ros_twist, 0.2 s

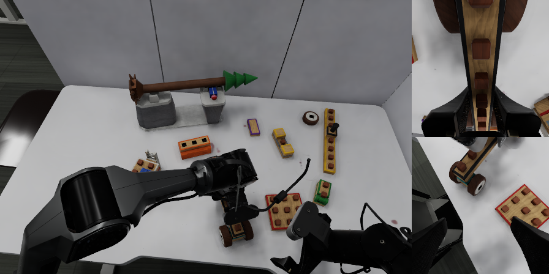R 171 -176 90, 20 50 -85, 86 -50 -9, 99. L 292 -25 56, 22 10 -97, -39 92 0, 31. Camera 13 -10 697, 57 6 -82, 11 -99 0

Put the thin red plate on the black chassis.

right_twist: {linear: {x: 0.000, y: 0.000, z: 0.000}, angular: {x: 0.00, y: 0.00, z: 0.00}}
right_gripper: {position: 0.100}
left_twist: {linear: {x: 0.000, y: 0.000, z: -0.008}, angular: {x: 0.00, y: 0.00, z: 0.00}}
left_gripper: {position: 0.000}
